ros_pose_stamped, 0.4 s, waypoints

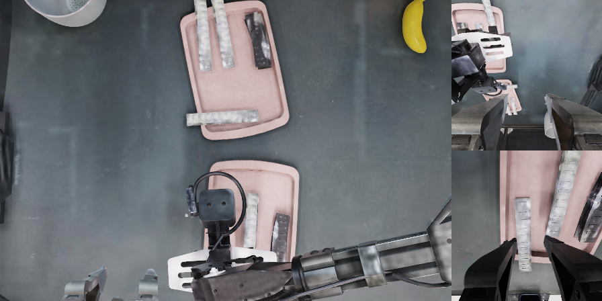R -147 12 43, 0 -1 -100, 8 -100 1, 30. L -126 120 271, 27 1 -96, -1 100 1, 46. Camera -8 -11 854, 5 3 -100, 2 -100 -3
right_pose: {position: {x: -0.1467, y: 0.0119, z: 0.0425}, orientation: {x: 0.999, y: 0.038, z: 0.001, w: 0.007}}
right_gripper: {position: 0.0305}
left_pose: {position: {x: -0.1265, y: 0.1196, z: 0.2708}, orientation: {x: -0.003, y: 0.991, z: 0.003, w: 0.134}}
left_gripper: {position: 0.0458}

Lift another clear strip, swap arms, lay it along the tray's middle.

right_pose: {position: {x: -0.1550, y: 0.0168, z: 0.0441}, orientation: {x: 0.999, y: 0.037, z: 0.001, w: 0.003}}
right_gripper: {position: 0.0296}
left_pose: {position: {x: -0.1262, y: 0.1192, z: 0.2696}, orientation: {x: -0.005, y: 0.991, z: 0.005, w: 0.137}}
